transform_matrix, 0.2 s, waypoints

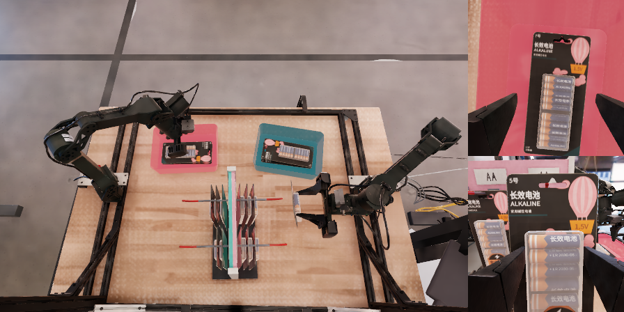R -92 -180 237, 1 100 1, 100 -1 -2, 56. L 185 197 89, 4 -30 -95, -99 -12 0, 79. Camera -312 -7 1026, 42 2 -91, 1 -100 -1
right matrix: 0.017 1.000 0.006 -0.092 -0.006 -0.006 1.000 -0.180 1.000 -0.017 0.006 0.237; gripper: 0.056
left matrix: 0.118 -0.992 0.040 0.185 -0.947 -0.125 -0.297 0.197 0.300 -0.003 -0.954 0.089; gripper: 0.079

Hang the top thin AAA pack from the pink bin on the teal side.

right matrix: -0.007 1.000 0.000 -0.095 0.001 0.000 1.000 -0.177 1.000 0.007 -0.001 0.237; gripper: 0.015
left matrix: 0.094 -0.995 0.026 0.185 -0.957 -0.098 -0.274 0.198 0.276 0.001 -0.961 0.088; gripper: 0.080
